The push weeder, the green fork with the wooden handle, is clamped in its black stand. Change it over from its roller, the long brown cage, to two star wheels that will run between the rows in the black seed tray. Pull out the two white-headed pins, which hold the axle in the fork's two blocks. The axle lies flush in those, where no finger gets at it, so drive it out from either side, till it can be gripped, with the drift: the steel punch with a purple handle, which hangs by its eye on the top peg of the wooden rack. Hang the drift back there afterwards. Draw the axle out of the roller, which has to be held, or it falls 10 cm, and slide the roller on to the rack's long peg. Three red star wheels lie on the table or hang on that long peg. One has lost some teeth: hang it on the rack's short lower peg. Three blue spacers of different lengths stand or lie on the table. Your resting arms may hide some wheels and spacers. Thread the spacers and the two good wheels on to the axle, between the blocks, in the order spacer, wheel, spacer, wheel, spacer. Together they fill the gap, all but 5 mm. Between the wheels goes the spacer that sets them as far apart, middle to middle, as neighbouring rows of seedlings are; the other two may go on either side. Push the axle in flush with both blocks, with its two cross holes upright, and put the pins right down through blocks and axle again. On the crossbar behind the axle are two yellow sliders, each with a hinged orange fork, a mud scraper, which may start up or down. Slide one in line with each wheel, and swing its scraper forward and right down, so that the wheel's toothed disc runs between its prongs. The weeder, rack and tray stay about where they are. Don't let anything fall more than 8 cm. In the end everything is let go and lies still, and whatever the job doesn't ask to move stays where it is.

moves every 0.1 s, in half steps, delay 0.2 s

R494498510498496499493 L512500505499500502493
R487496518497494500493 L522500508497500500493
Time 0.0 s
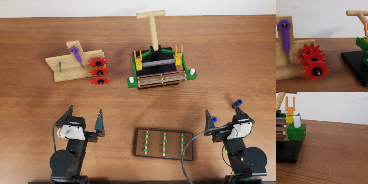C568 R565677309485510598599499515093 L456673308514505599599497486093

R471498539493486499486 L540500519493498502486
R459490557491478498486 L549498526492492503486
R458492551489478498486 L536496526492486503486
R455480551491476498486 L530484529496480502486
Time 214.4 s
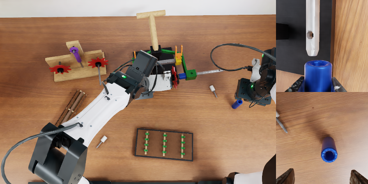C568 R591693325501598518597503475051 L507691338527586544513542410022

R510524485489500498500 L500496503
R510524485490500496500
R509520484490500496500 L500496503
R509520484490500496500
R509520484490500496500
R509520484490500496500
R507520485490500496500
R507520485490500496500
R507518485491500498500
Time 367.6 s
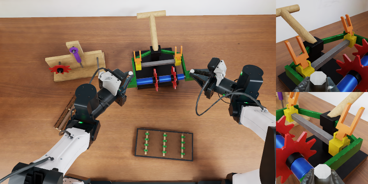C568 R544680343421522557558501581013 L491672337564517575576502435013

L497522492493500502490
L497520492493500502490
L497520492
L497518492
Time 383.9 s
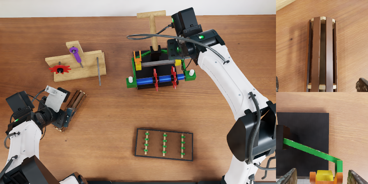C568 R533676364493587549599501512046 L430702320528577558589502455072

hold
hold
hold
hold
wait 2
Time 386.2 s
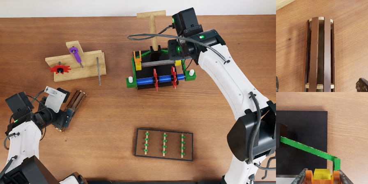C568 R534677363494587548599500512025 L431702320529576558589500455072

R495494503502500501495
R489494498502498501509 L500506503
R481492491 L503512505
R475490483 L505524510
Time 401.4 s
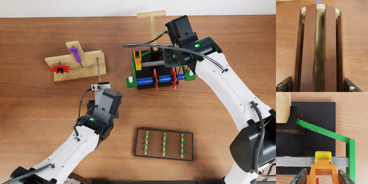C568 R530675357494587549599500512027 L463702324481575563598512515043

R486500495 L497500503
R484500497
R486500495
R486500495
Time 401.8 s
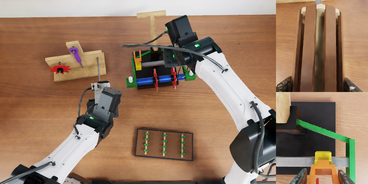C568 R530675357494587549599500512027 L463702325481575563598512515043

R486500495
R486500495
R486500495
R487500497
R491500498
R493500499
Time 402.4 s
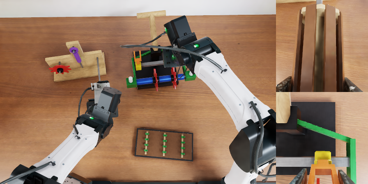C568 R529676357495587549599500511027 L462702325481575563598512515043

R494500500
R494500500
R494500500
R494500500
R494500500
R496500499
R496500499
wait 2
R494500500 L499500507
R493500499 L498500511
R493500499 L497500519
R494500500 L497502521
L496502531
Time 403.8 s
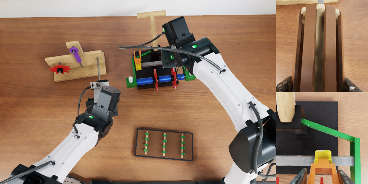C568 R528676356494587549599500512027 L462702326481575563598512515043

L496500539
R503500503500500500514 L496500544
R506500502500500500514 L495502546
R511486515504502501507 L495502546
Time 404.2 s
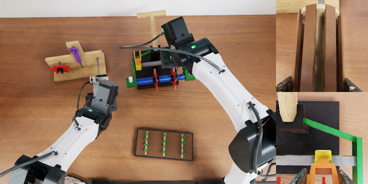C568 R527676356494587549599500512030 L461702331481575563598512516043

R520472528508504499500 L495502546
R519460536511504499500 L495500546
R518454534511504499500 L495500546
R522464524510502498493 L495502546
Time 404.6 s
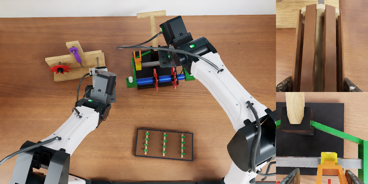C568 R525675357492587550599502513040 L460702339481575563598512516043

R524480515505502497493 L496502547
R525494508501502496486 L496502547
R526496507501502496486 L496502547
R527508500500504494486 L497502537
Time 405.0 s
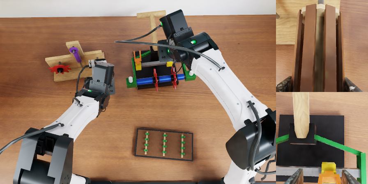C568 R524670360491584553599503513031 L459702346481575563598512516043

R529518491500504494493 L499502528
R526526483500502494500 L500502516
R526530473 L502502510
R528514471 L503502505
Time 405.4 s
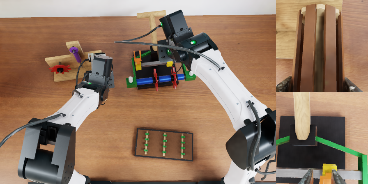C568 R524672360490584553599503513015 L458702352481575563598512516043

R532504469505504497500 L502502504
R532506469504504495500 L502502504
R531510471502504494500 L502502504
R531510477502506494500 L502502504
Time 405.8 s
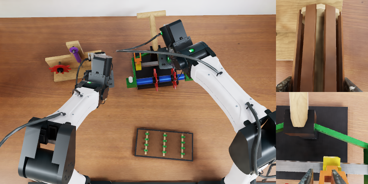C568 R524677357490585552599503514015 L458702352481575563598512515043

R530512481501506496500 L503502505
R530514484501506496500 L502502504
R530518484500506494500
R531522482498506493500
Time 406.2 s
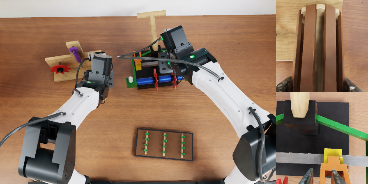C568 R525678354489584554599504515015 L458702353481575563598512515043

R530524484498506493500
R532528485497506492500
R532526485497506492500
R530526487495506490500
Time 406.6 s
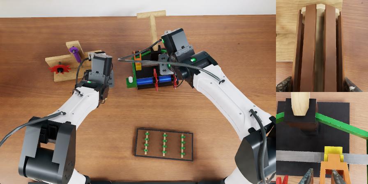C568 R525679354488583555599504515015 L458702353481575563598512515043

R530526487495506490500
R532526488494506492500
R530526487494506492500
R530526487494506492500
R530526487494506492500
R532526488494506492500
R530526487494506492500
R526522491495506493500
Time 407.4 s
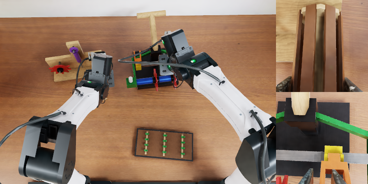C568 R525679353488583555599504515015 L458702353481575563598512515043

R527518494497506492500
R527518494497506492500
R527518494497506492500
R528518495497506492500
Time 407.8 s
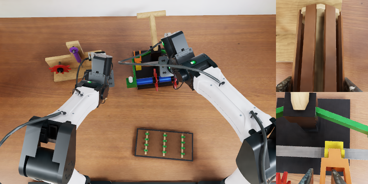C568 R525680352488583554599504515015 L458702353481575563598512515043

R528518495497506492500
R527516497497506492500
R527516497497506492500
R527516497497506492500
R527516497497506492500
R527516497497506492500
R524514497498506493500
R523512498498504493500
R521512497498504493500
R521512497498504493500
R521512497498504493500
R521512497498504493500
R521512497498504493500
R521512497498504493500
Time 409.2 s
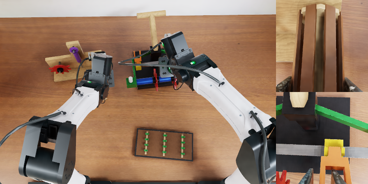C568 R525680352488583554599504515015 L458702353481575563598512515043

R520510499497504495500
R517510499497504495500
R517510499497504495500
R517510499497504495500
